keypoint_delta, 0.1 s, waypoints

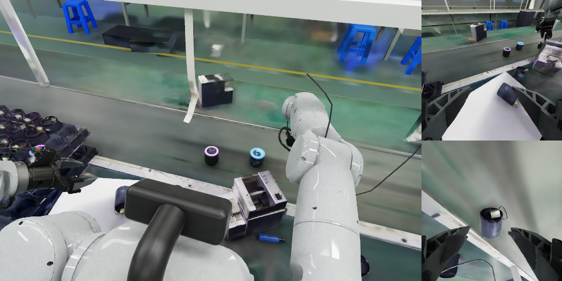R 355 682 570, 30 94 -17, 76 -13 64, 78. L -363 567 478, 54 58 61, 76 -2 -65, 79. Camera 774, 0 68 73, 100 0 0

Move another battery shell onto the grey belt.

R502502500501500496508497501 L500500500503500497497500503
